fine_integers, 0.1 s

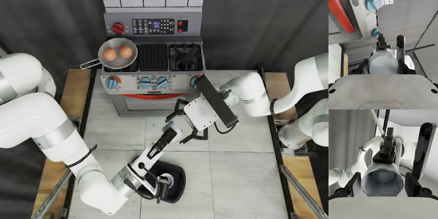R -101 31 342, -59 81 -2, -79 -58 -20, 74. L -105 39 340, 73 -66 18, -24 -1 97, 61. Camera -327 63 984, 43 0 -90, 2 -100 1
-10050,3140,34235,-16978,6640,15063,7407,-10548,3874,33996,13658,4723,8288,6123

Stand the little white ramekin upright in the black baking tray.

-10050,3140,34235,-16990,6632,15071,6110,-10526,3863,33971,13661,4721,8281,5420
